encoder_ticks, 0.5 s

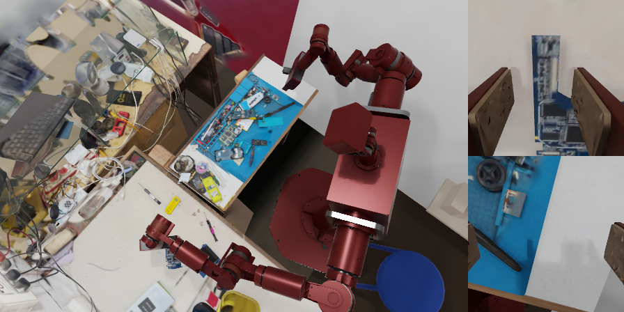R joints 142 -64 -82 -116 31 131 8, 333 -425 111, 24 0 -97, -2 -100 -1, 74. L joints -2 86 -52 -26 -37 89 52, 582 427 30, 1 0 -100, -90 -44 0, 34. Camera 298 379 1438, 10 -28 -96, -94 -35 0
3666,1324,1116,733,2403,3541,2134,74,2029,3025,1459,1752,1630,3062,2637,34

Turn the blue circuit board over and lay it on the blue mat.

3664,1322,1114,730,2402,3542,2136,74,2028,3031,1462,1773,1630,3046,2647,34
